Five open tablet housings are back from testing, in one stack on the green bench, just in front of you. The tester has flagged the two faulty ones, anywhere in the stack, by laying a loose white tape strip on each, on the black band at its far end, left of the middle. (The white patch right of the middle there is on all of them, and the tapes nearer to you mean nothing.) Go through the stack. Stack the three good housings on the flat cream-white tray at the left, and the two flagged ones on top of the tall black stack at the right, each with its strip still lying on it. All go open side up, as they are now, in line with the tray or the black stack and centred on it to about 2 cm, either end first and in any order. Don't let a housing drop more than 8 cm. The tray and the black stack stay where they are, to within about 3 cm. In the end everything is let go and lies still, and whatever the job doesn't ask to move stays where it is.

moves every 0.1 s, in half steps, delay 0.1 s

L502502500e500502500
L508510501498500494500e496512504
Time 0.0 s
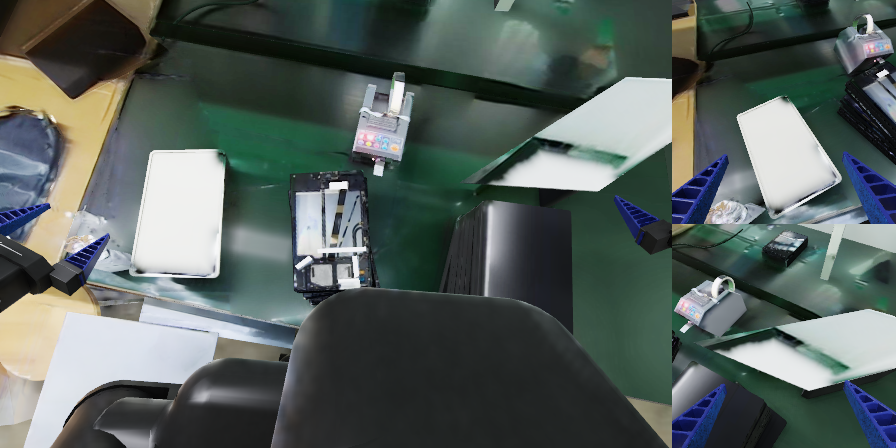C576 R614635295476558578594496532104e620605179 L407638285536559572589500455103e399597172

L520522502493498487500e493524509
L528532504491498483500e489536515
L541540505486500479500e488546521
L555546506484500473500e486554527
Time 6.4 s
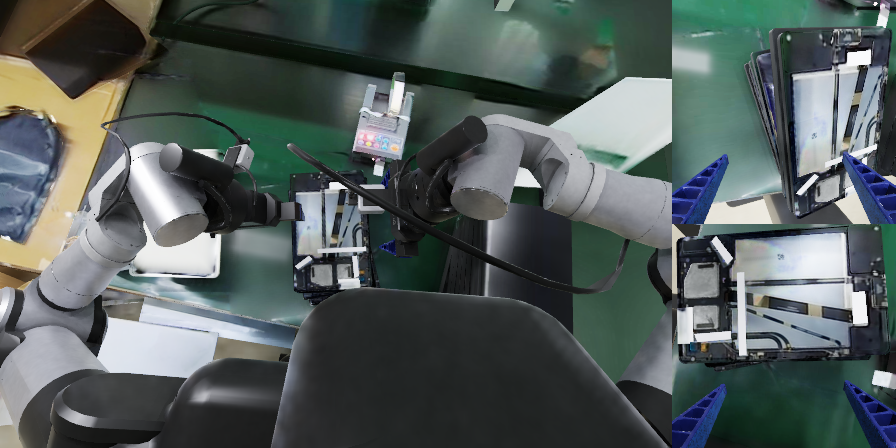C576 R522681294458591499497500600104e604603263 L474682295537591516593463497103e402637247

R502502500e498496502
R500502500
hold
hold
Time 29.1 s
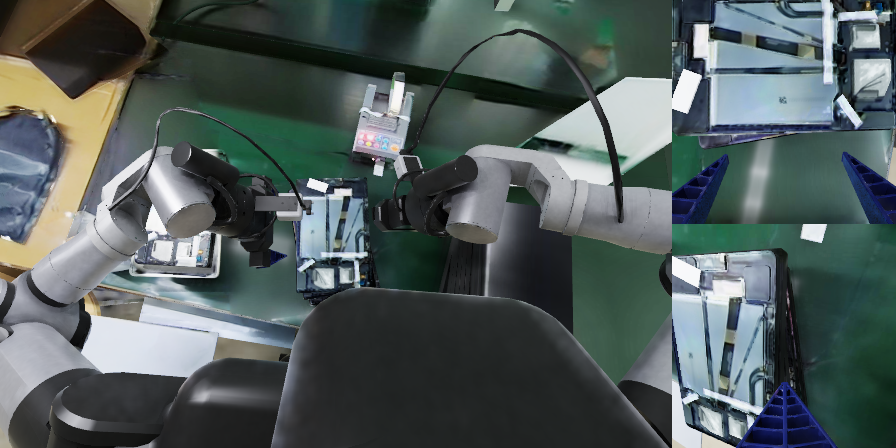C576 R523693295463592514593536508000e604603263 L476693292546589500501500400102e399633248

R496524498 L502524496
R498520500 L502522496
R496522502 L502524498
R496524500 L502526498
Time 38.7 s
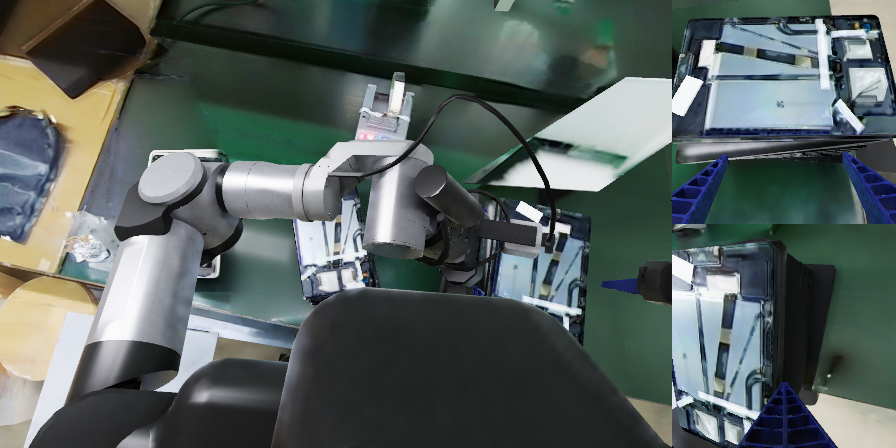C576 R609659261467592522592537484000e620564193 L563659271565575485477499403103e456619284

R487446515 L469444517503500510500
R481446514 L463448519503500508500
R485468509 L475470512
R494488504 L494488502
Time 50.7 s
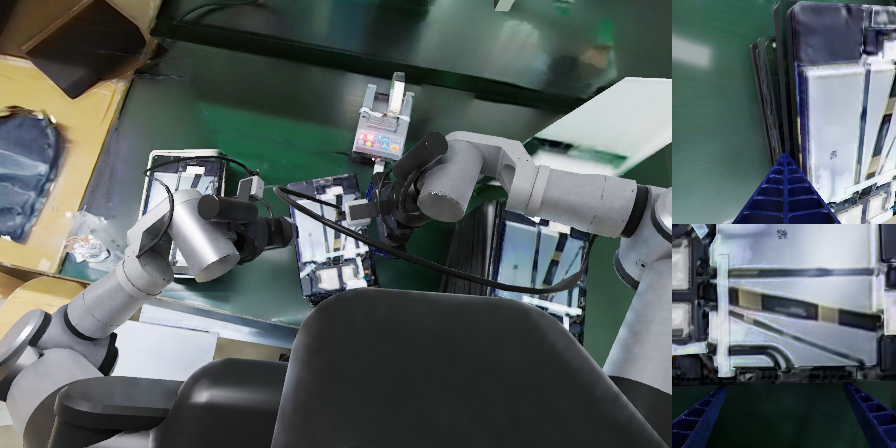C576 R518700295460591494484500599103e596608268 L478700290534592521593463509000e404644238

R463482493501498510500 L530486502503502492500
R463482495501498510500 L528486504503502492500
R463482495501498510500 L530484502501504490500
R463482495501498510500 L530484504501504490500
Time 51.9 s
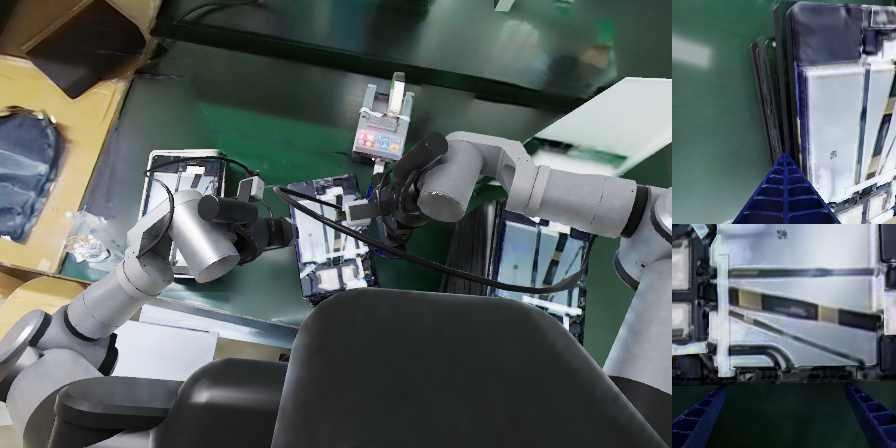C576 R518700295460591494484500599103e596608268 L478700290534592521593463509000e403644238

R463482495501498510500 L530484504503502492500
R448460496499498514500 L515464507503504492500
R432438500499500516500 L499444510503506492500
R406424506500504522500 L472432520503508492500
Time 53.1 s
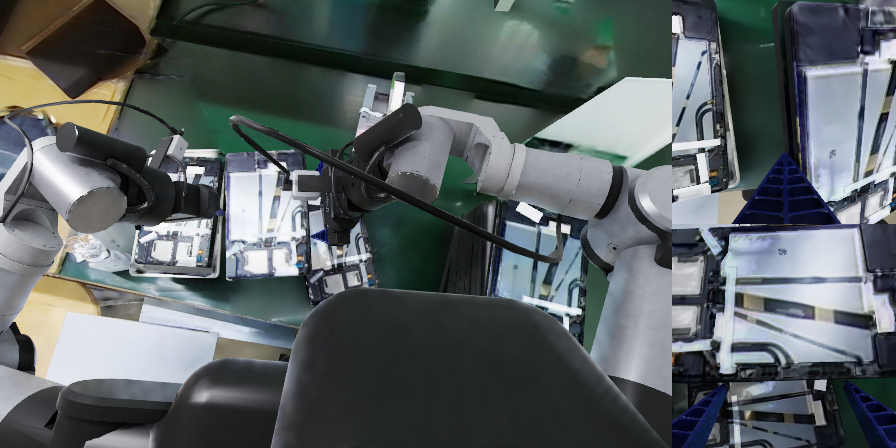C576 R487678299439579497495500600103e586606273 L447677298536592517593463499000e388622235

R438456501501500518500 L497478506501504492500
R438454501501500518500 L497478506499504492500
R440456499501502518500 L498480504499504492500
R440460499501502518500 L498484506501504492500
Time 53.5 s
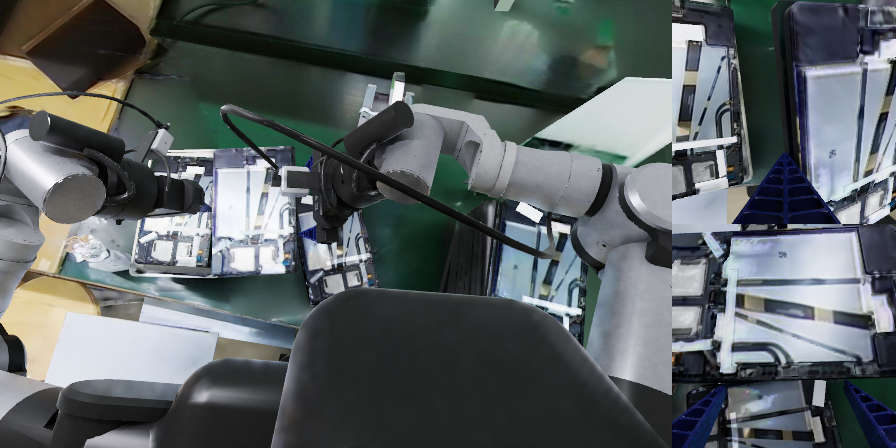C576 R483676300436577497496500600103e584607274 L442675299536592516593464497000e387620235

R438464499501500518500 L497486506501504492500
R438464499501500518500 L494490504499504492500
R438464499501502518500 L496488504499504492500
R446466498501502516500 L502490504499504492500
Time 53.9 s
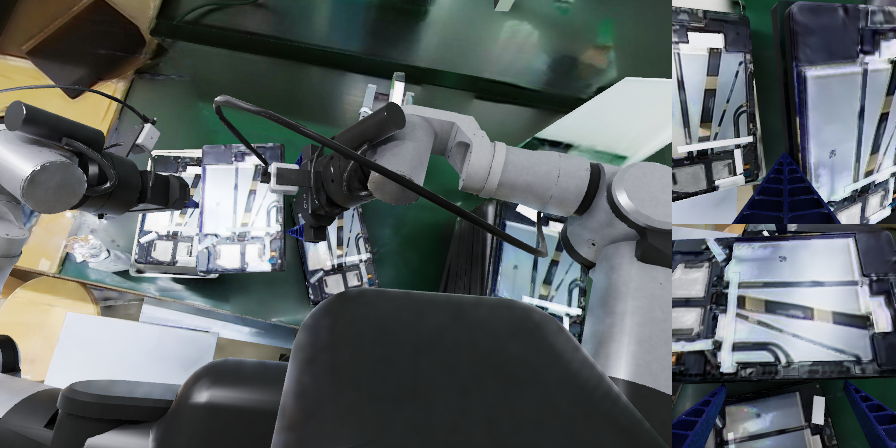C576 R477674300433574499498500600103e582608275 L437674301536592515593464496000e386619234

R446472498501500516500 L504494504499504492500
R442474499501500518500 L500496504499504492500
R440476501501502518500 L498496506501506490500
R444476499501502516500 L502496506501506490500
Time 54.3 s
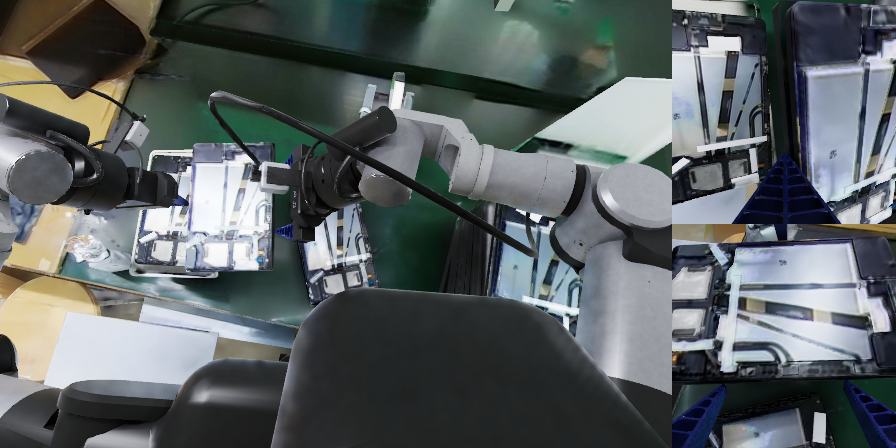C576 R471675301429571500500500600103e579610275 L431674302536592515593464494000e386618234

R446480498501502516500 L502502504499504490500
R444482499501500518500 L502504502499504490500
R444484499501502516500 L502506504499504490500
R450482498501502514500 L508506501499504490500
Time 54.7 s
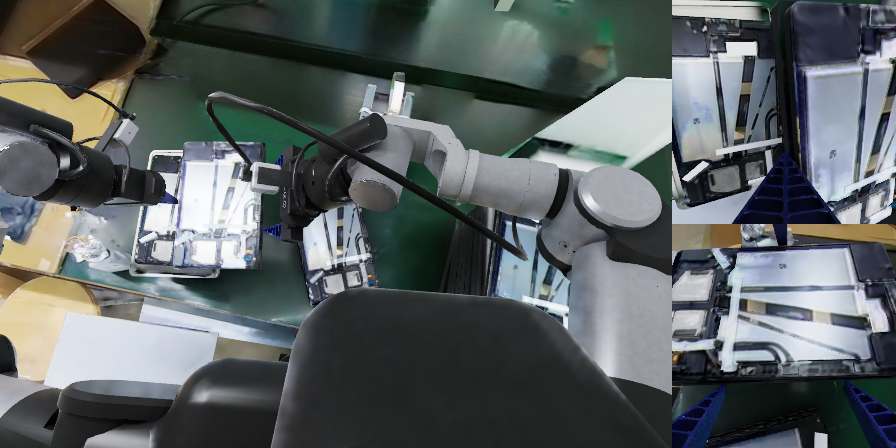C576 R467676302427568501501499600103e576613275 L426676303537592514593464492000e386618234

R452482498501500516500 L510506501499504490500
R450484500501500516500 L508508503499504492500
R448486498499502516500 L506510503499504492500
R450482498501502516500 L508506503499506490500
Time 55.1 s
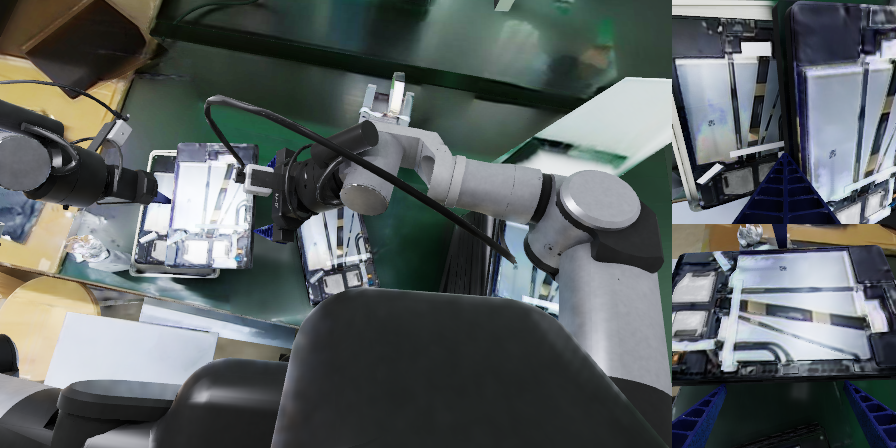C576 R462680302424565502503500600103e573616275 L421679304537592513593464491000e386619235

R450482500501502516500 L508508505499506490500
R450484500501502516500 L506508505501504490500
R448486498501502516500 L506510505501504490500
R452482500501502514500 L510508505499504490500
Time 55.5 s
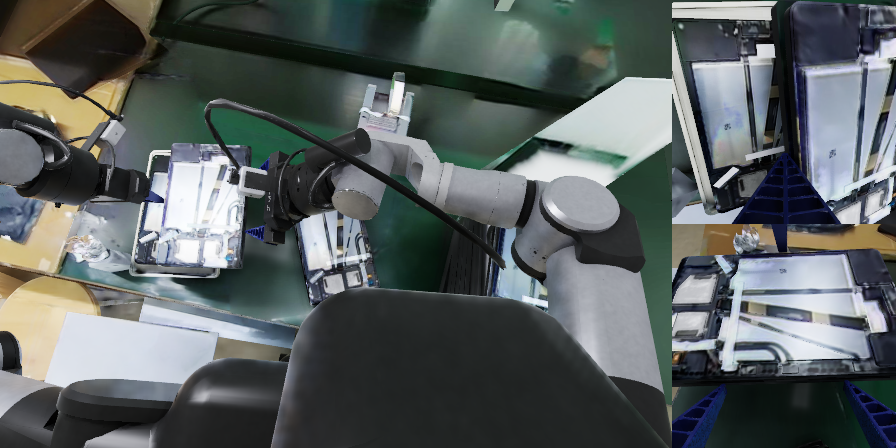C576 R458682303422562503504500600103e570619274 L417681305537592513593464489000e387619235

R452482500501502514500 L508508505499504492500
R448482500503500516500 L506510505501504492500
R448484498503502516500 L504512506501504492500
R452480498501502514500 L509510507499504490500
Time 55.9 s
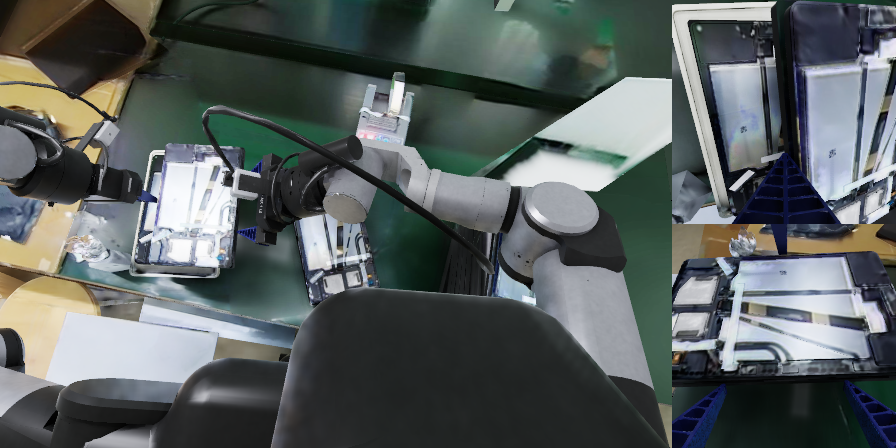C576 R453685303420559505506499600103e566623273 L412684307537592512593464488000e387620237

R452480500501502514500 L509510507499504490500
R450484500501502516500 L507510507501504492500
R448484498501502516500 L505510508501504492500
R454482498499502514500 L511510507499504490500
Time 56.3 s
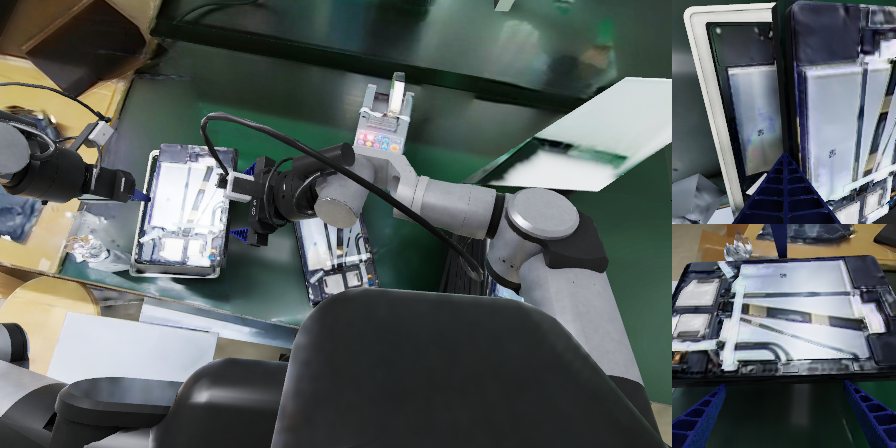C576 R449688304418557506507499600103e563626272 L408686308538592512592464487000e388620238

R454480498499502514500 L509510507499504492500
R450482498501502516500 L507512509501504492500e505498514
R448482498501502516500 L503512510501504492500
R452480498501502514500 L507508507499504492500
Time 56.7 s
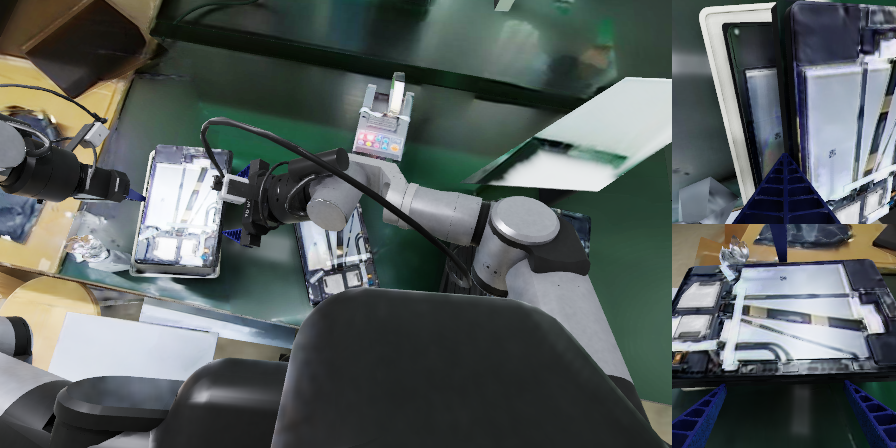C576 R444691304416554508509499600103e559629270 L404690309538592511592464486000e389620241

R454480498501502514500 L509506509501504490500
R452484498499502514500 L507510509501504490500
R450486496499502514500 L505512508499504492500
R456484498499502512500 L509508509499504492500
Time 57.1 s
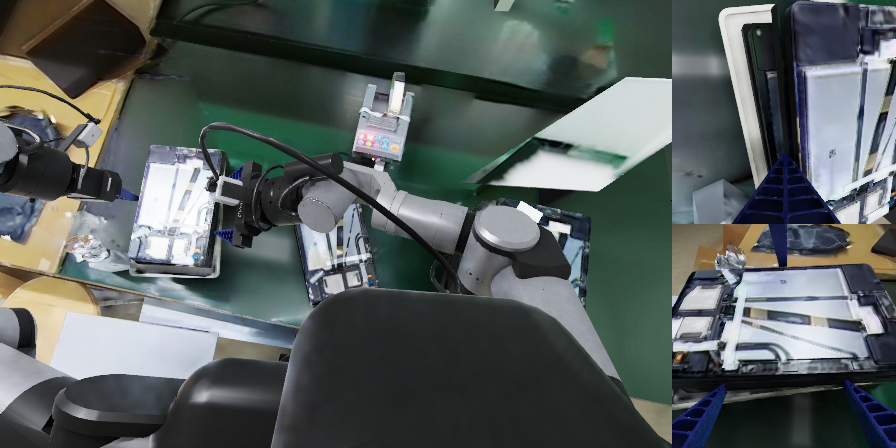C576 R439693305414551509510499599103e554633268 L400692310538592511592464484000e390620243

R465486495501502510500 L521510506499504492500
R473488494501500508500 L528514504501502492500
R479490494501500508500 L526514504501502492500
R481490493498500506500 L522512502501502492500
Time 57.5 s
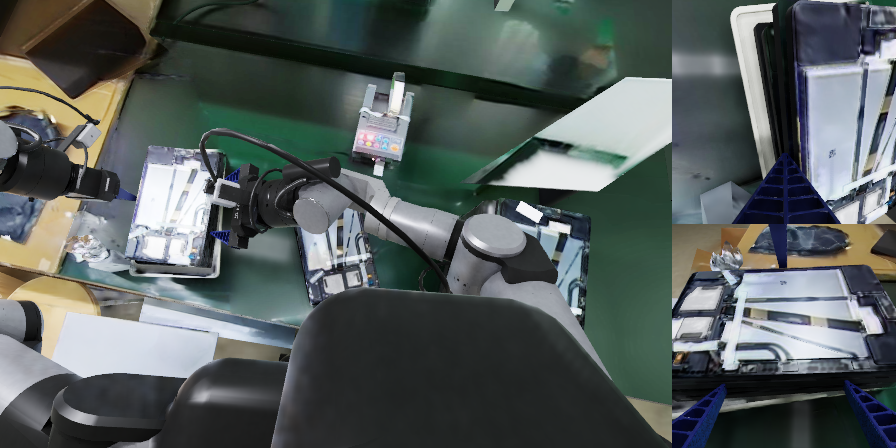C576 R437696305413549510511499599103e551635266 L398695311538592510592464484000e391621246

R484492495e490494503 L518510503500502494500
R488496495e492494503 L514510503
R494498497500498502500 L512506503500500496500
R500500498500500500500 L510504503
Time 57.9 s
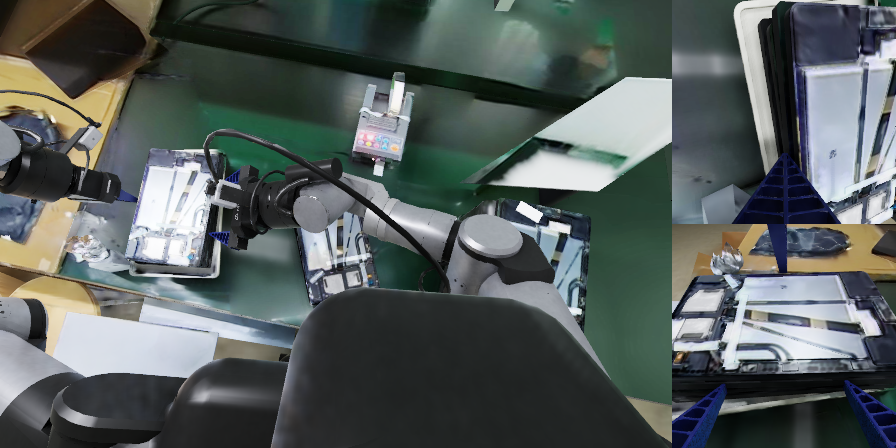C576 R437697305413548510511500599103e551635266 L397697311538592510592464484000e391621246

R504500498 L504502504502500498500
R508502497500500498500 L500500504
R514496499 L494494504
R516488501 L488488503
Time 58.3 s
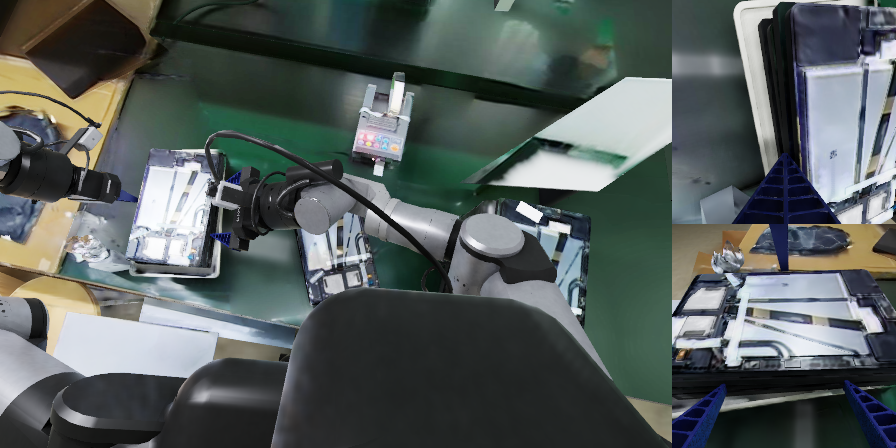C576 R438697305413548510511500599103e552634267 L397697311539592510592463484000e391621246

R512466499 L486466505
R512448499 L488448505
R538438495502494494500 L526440498502496500500
R567440489499492486500 L563442489502494500500
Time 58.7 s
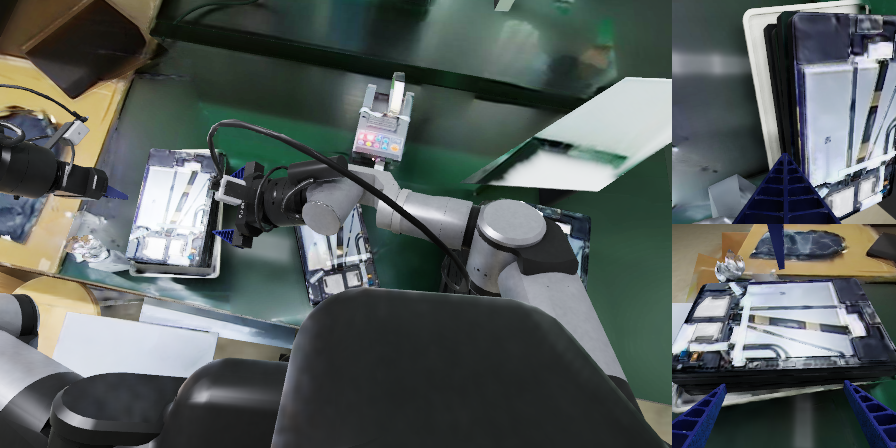C576 R443688304414550509511500599103e560626271 L396688311539591511592463487000e389617245

R579440490501490482500 L579444480502498500500
R577440486501490482500 L579442480502496500500e476466458
R577440488499492482500 L581442479502496502500e481464465
R577438488499490482500 L578444478500496502500
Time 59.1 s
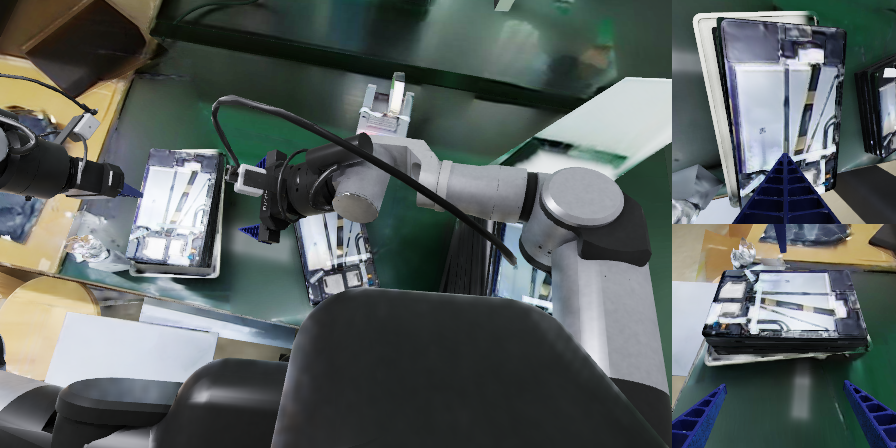C576 R460677303421561504505500600103e573612276 L412676306538592513593463491000e385612237

R575436490501490482500 L581444479502496500500
R575438490501492484500 L581442479502496500500
R575438490501492484500 L581442479502496500500
R577438490501492482500 L581442479502494500500
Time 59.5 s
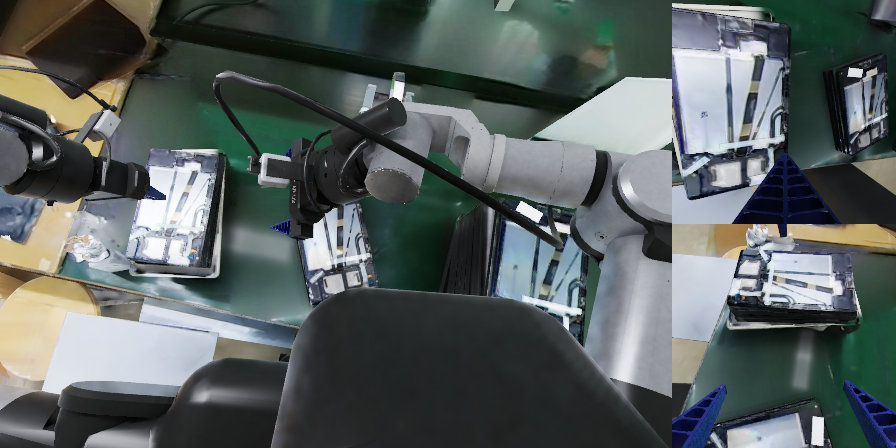C576 R476666301429571499499501600103e582600276 L428665302537592514593463496000e383608234

R544460494501496490500 L549466488
R512484499 L516488499
L500496504
L502496504
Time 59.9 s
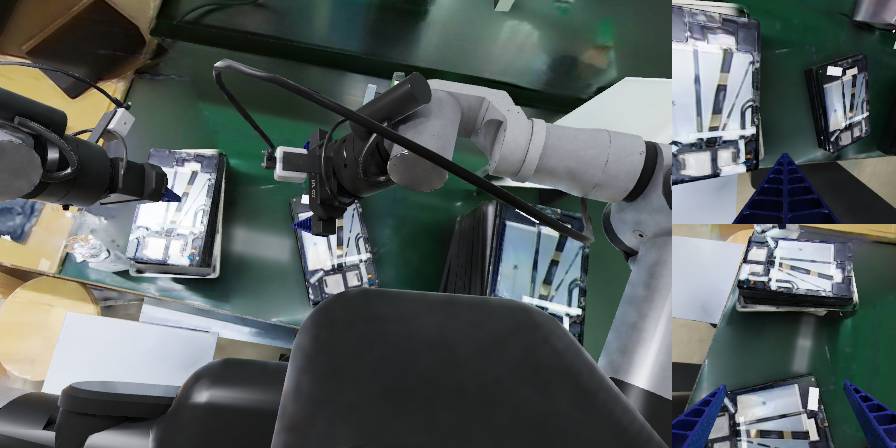C576 R482661300433574498497500600103e586594274 L434661300537592515593463497000e383606234

L502496504
L502498504
hold
hold
hold
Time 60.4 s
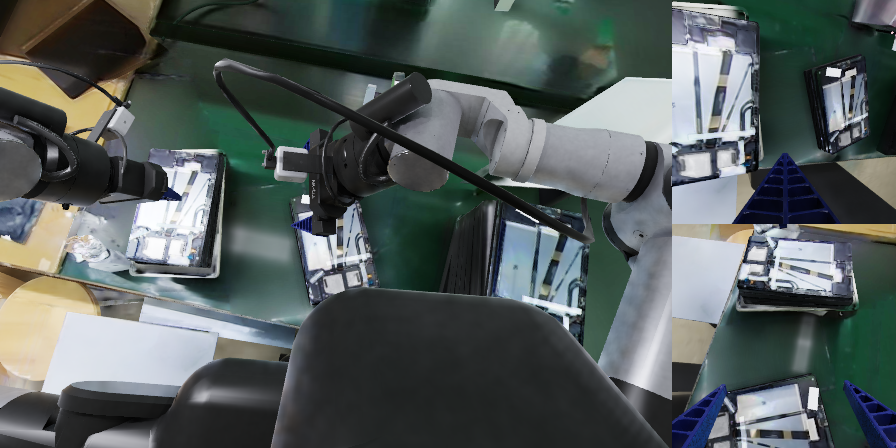C576 R482661300433574498498500600103e586595274 L434661300537592515593463497000e383606234

hold
R502502500e500500500
R510512503494508498500e504504498
R521528506488518495500e506506498
R531542510481528491500e510510495
R541552511477534492500e512512495
R551560510475538490500e515514493
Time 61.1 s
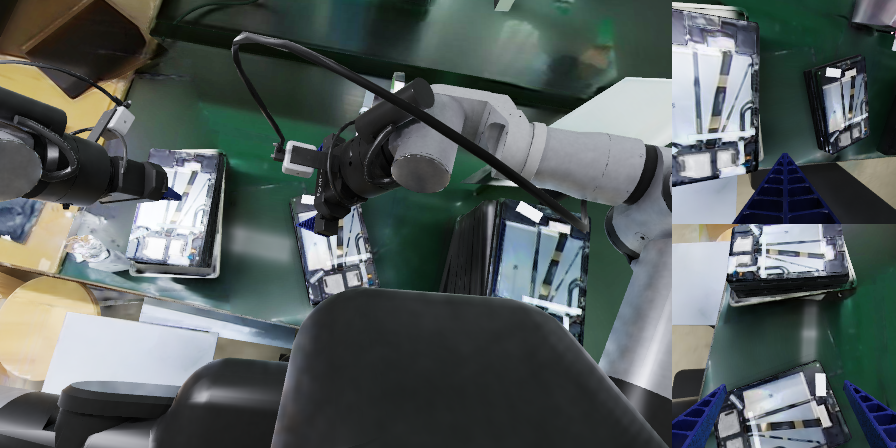C576 R486666301435576500513511599103e588596274 L434661300537592515593463497000e383606234

R557568509473544488500e517516491
R561572505471548488500e517516491
R566576501469550488500e519516488
R570576498471552486500e519516488
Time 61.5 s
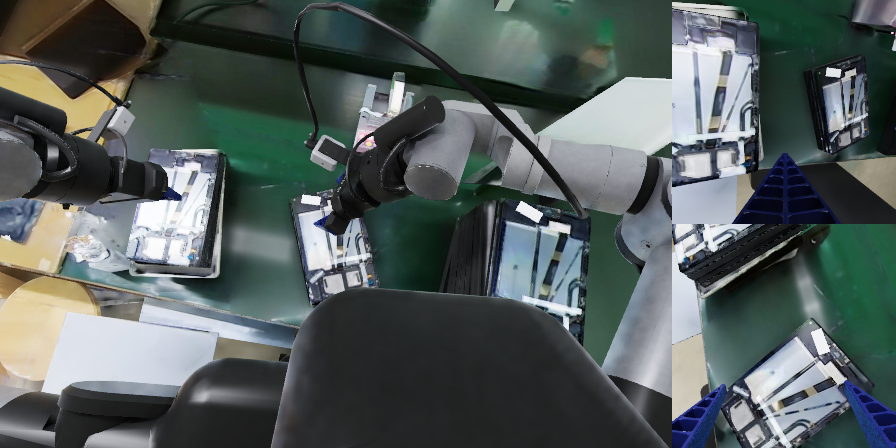C576 R500681302443582504549530582103e592599272 L434661300537592515593463497000e383606234

R570574494473550486500e519516488
R567568489473548488500e517516489
R565564487475546488500e517516489
R561558489479542490500e515514489
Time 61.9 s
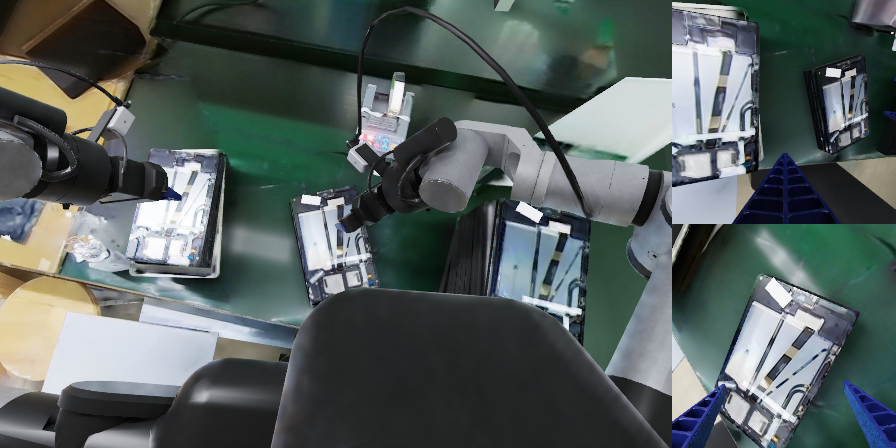C576 R512693301452588506574537556103e595602270 L434661300537592515593463497000e383606234

R553552486481538491500e513512491
R545542488485532491500e509510491
R533530489489522493500e507508493
R520518494494512497500e504504496
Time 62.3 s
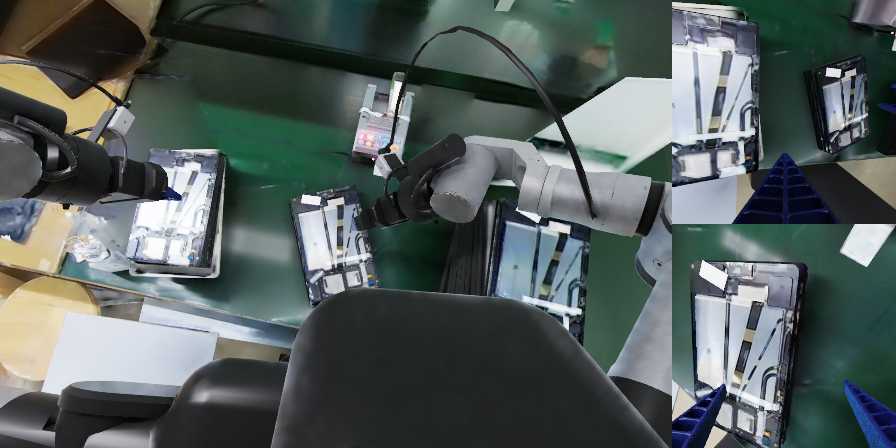C576 R522703298460591506588537528103e597604268 L434661300537592515593463497000e383606234

R510510497e502502498
R504504500
hold
hold
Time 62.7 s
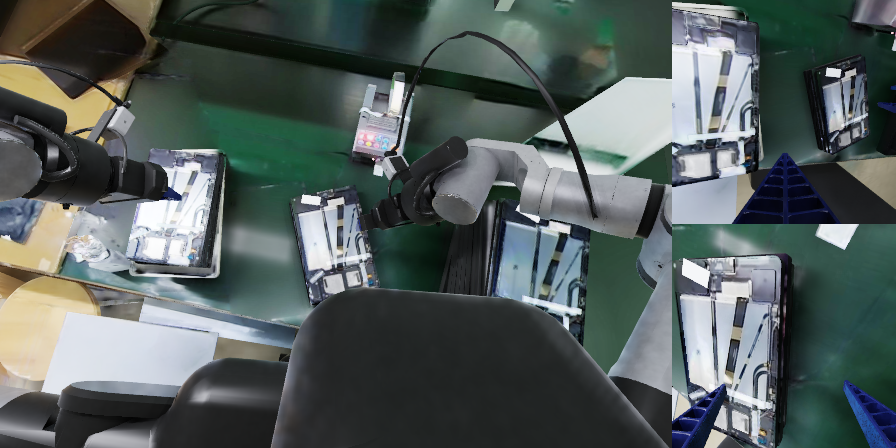C576 R523704298460592506589537526103e598604267 L434661300537592515593463497000e383606234

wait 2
L502508500502504500500e500504500
L508530499504516504500e502514502
L519562492509530507500e506528505
L535586487513544509500e511540507
L553600480517558511500e515550511
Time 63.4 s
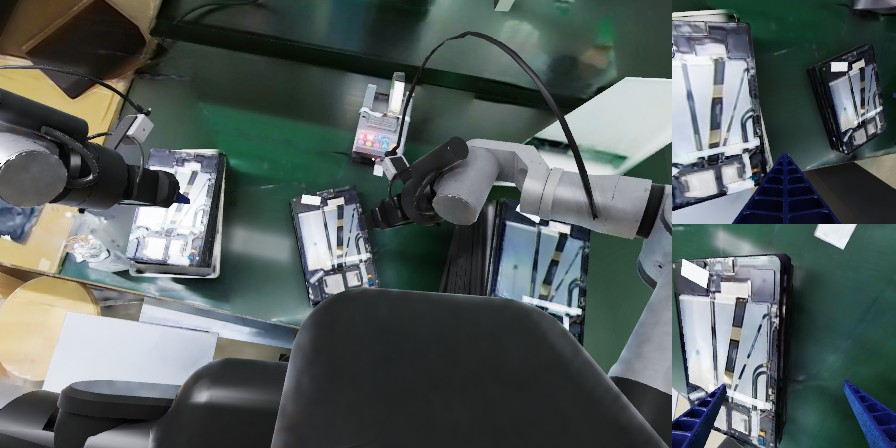C576 R523704298460592506589537526103e598604267 L437669300536592515593467481000e384610235

L570606474521568510500e519556514
L590602467523576508500e523558516
L603592458526580504500e527556516
L611576455528580502500e527552514
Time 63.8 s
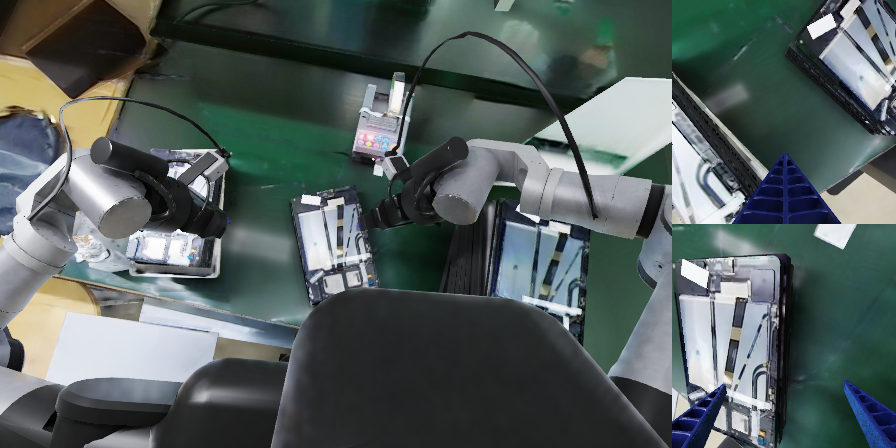C576 R523704298460592506589537526103e598604267 L451690296536592513572481434000e388621238

L610560449526574500500e527546516
L600542452524564496500e525538514
L579528459518550495500e519528509
L548514474510530497500e513516507
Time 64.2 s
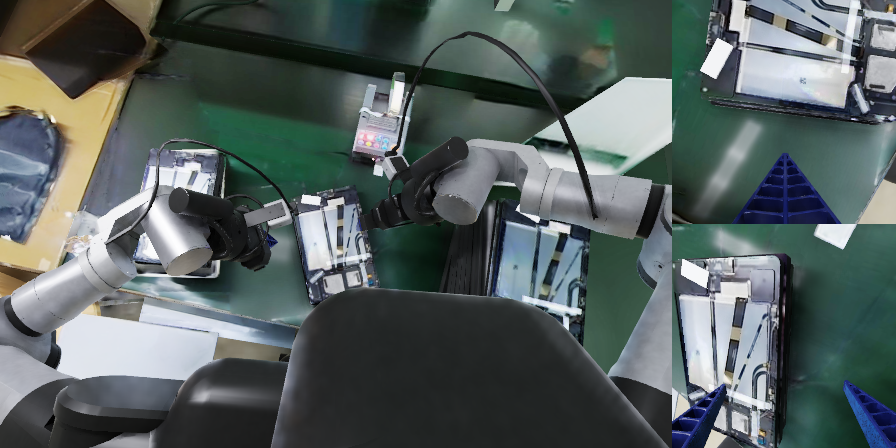C576 R523704298460592506589537526103e598604267 L472702287543590511531497405000e393629240

L519504490504512500500e504506504
L504500498
hold
hold
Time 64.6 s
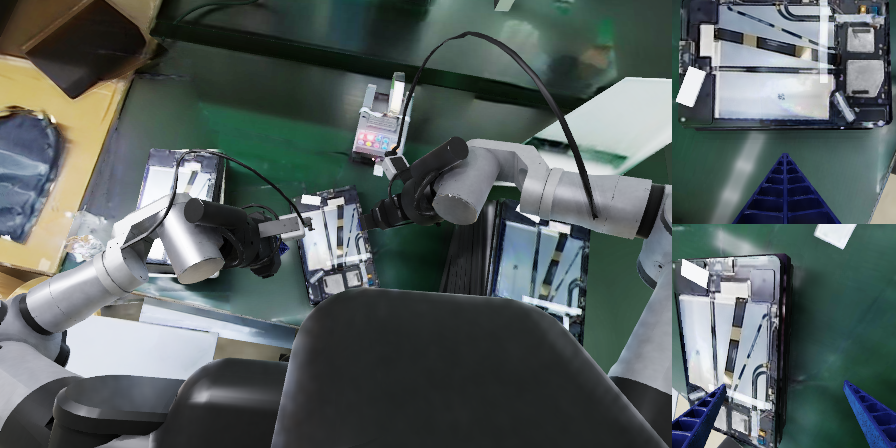C576 R523704298460592506589537526103e598604267 L476703285544589510522500403000e395631241

hold
R498506500500500500460 L500506500500500500540
R498510500500500500460 L502512500500500500540
R498514498500500500460 L502516500500500500540
R498514498500500500460 L500516500500500500540
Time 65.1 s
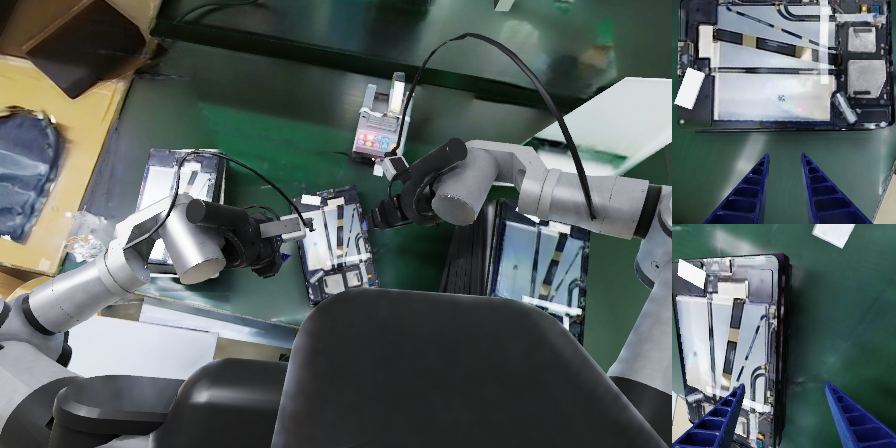C576 R523706298460592506589537526059e597605267 L477704285544589510522500402043e395632241

R496514496500498500460 L500516500500498500540
R496512498500498500460 L502518498498498500540
R496512498500500500473 L502518498498500500529
R496514500500500500490 L500516500500500500515
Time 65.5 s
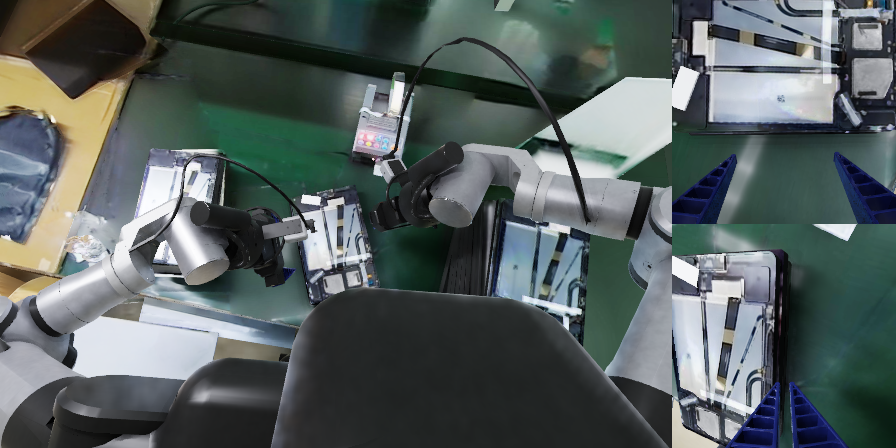C576 R523709298460592506589537527000e597607268 L477708285544589510522500402099e396634240

R496514498 L500516502
R498514498 L502516500
R496518498 L500522500
R496522498 L500526500
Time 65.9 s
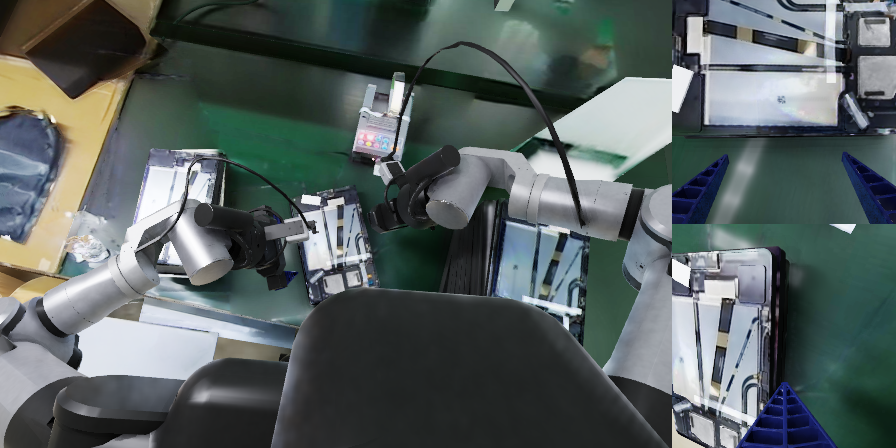C576 R522711298460592506589537526000e596609268 L478710286545589511522501402102e397635240

R496522498 L500526498
R496522498 L502524498
R490514497 L508516499
R484508495 L512510501
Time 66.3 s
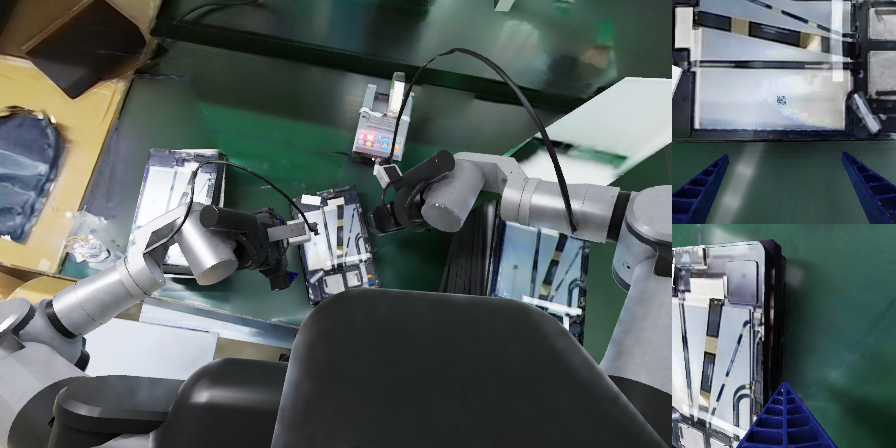C576 R521716297461592506589537527000e594611268 L479715286545589510522501402102e399637240

R475498494498500502500 L518500505500500498500
R473494494498498504500 L521494506502500496500
R480492498 L516494505
R474490496500498506500 L523490506502500494500
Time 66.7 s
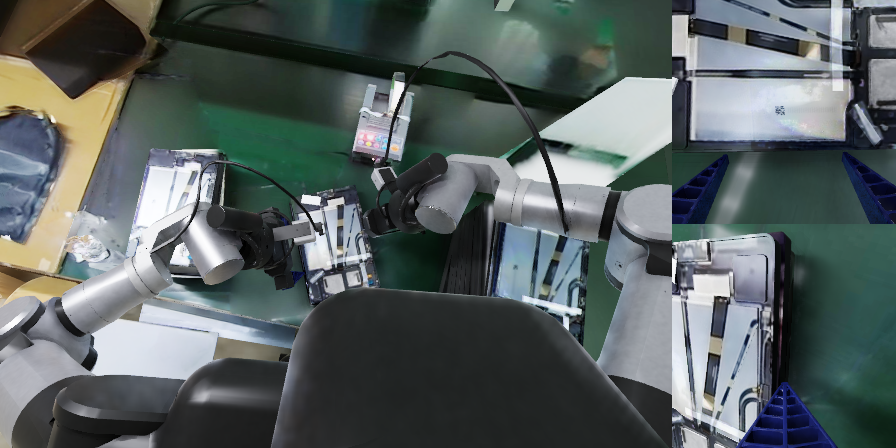C576 R520716297460592505589537526000e593612269 L480715286544589510522501402103e400639241

R465486493501498508500 L529484508503500492500
R461484493501498510500 L533482507503500490500
R461482493501498510500 L533478507503500490500
R463478491501498510500 L531476508503500490500
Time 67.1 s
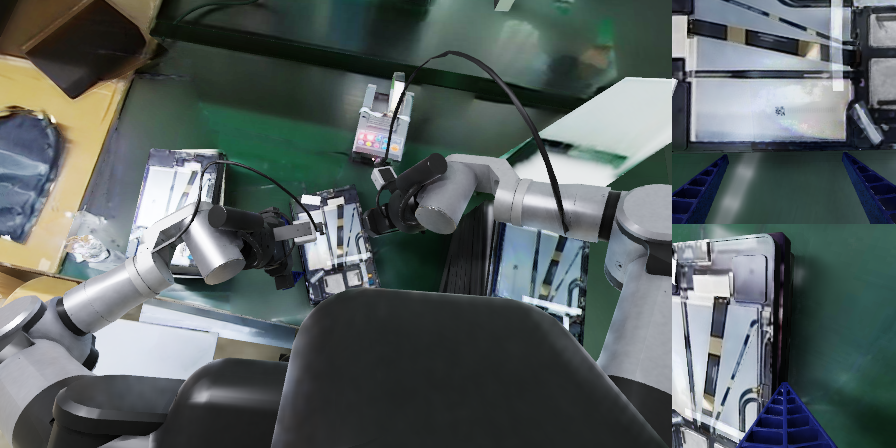C576 R520716297460592506589537527000e593612269 L480715286544589510521501402103e400639241

R463464491499498508500 L529462506503500490500
R463454493499498508500 L529450508503500490500
R463446493499498508500 L527442508503500492500
R465444491501498510500 L529438508503502492500
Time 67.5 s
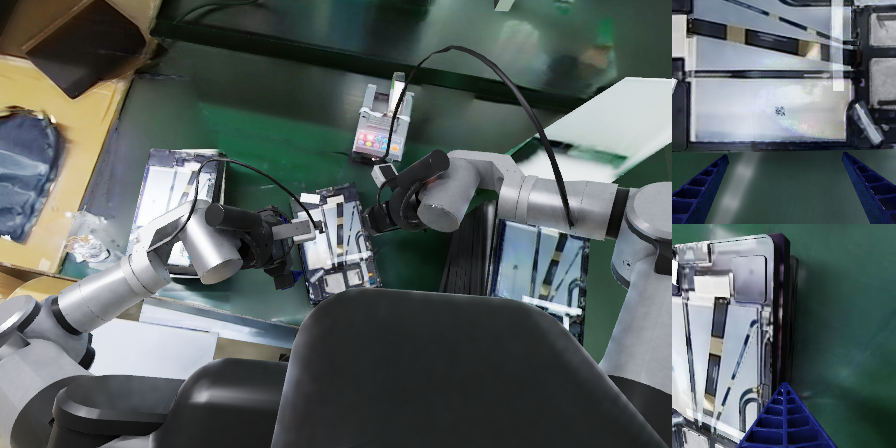C576 R519712297461592506589537526000e594610269 L480711286545589510522500403103e399638241

R465458491501498510500 L529454508503502490500
R465476491499498508500 L529472508503502490500
R465484489499496508500 L529480506503502490500
R463484491499496508500 L527480506505502492500
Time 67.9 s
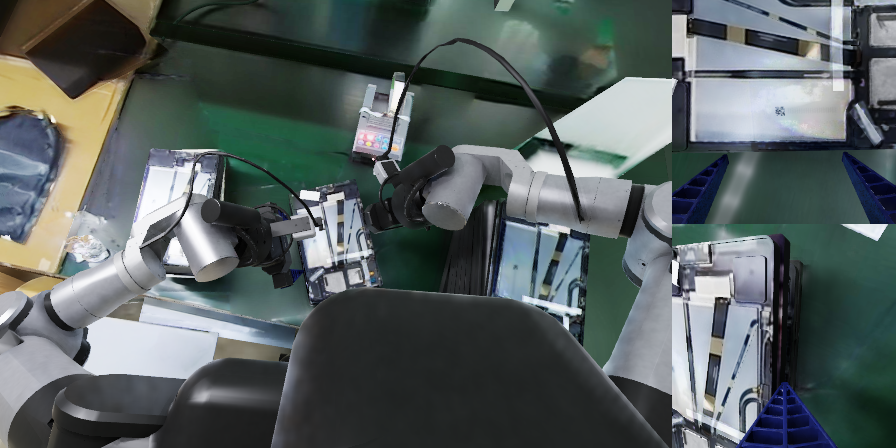C576 R520707297460591506589537526000e595607269 L481707286545589510522500402103e398636242

R463486491499498508500 L527480506503500492500
R465486491499498508500 L529482506503500490500
R465486489499498508500 L529482506503500490500
R465486489499498508500 L529482506503502490500
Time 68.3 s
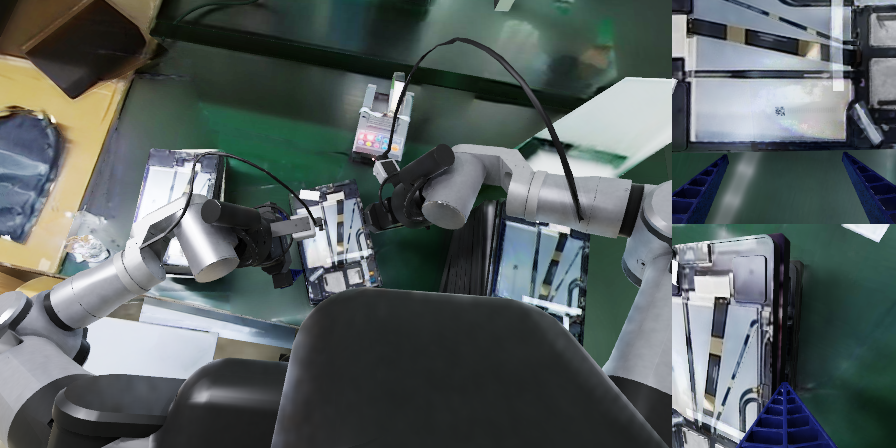C576 R520707297460591506589537526000e596606268 L480706286544589510522501402103e398636243

R473462488499498508500 L537458505503502490500
R481438486501500508500 L542436503503504490500
R489424485501502508500 L551418506505506490500
R495422482501500508500 L554418502505506488500
R510416479499502508500 L568412500505508486500
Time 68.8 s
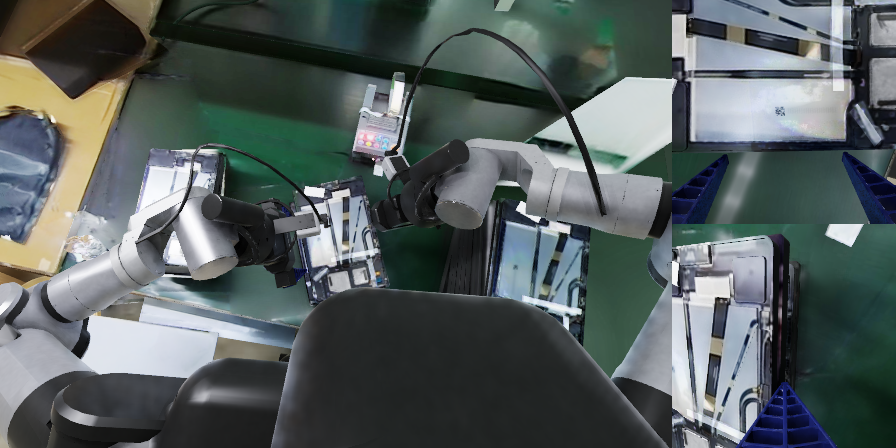C576 R523698296460592507590537524000e600600266 L484698286545589509520500402103e399634246

R524412474499504508500 L578406498505510486500
R534412473500506506500 L584402497505512486500
R534412471500506506500 L584404497505512486500
R536412473500506506500 L584406497505512488500
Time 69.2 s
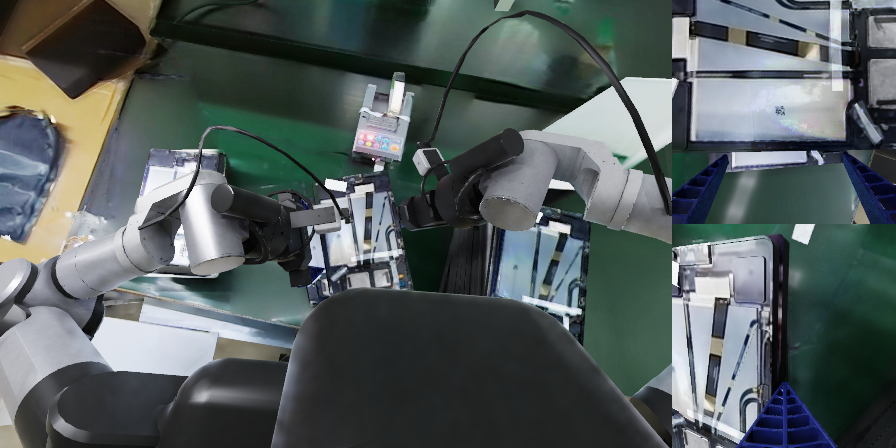C576 R536681292461592510591537518000e612588255 L496681284549587506514499401103e406632257

R536412473500506506500 L584404495505512488500
R536414473500506506500 L584404495503512486500
R538414475500506506500 L584404495503510486500
R538414477500506506500 L582406495503510486500
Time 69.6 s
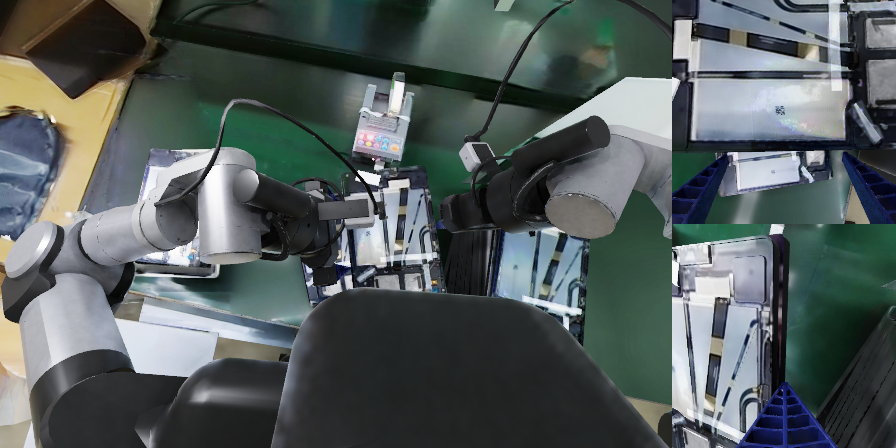C576 R549666287462592512592537512000e620579240 L509665282553585503507499400103e416629269

R538414477500506506500 L582404495503510486500
R536416477500506506500 L582408493503510486500
R536418477502506504500 L580410494503510486500
R534434477500506504500 L578424494501510486500e555452540
